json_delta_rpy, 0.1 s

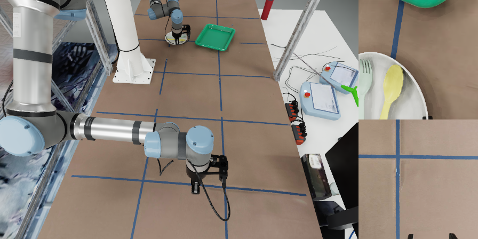R 459 -855 197, 0 -8 -100, 0 -100 8, 47. L 267 317 29, -6 37 -93, 16 -91 -38, 3. Camera 435 -1116 982, -7 58 -81, 100 9 -2

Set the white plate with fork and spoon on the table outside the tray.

{"left": {"position": {"x": -0.1, "y": 0.0, "z": -0.3}, "grip": 0.00}}
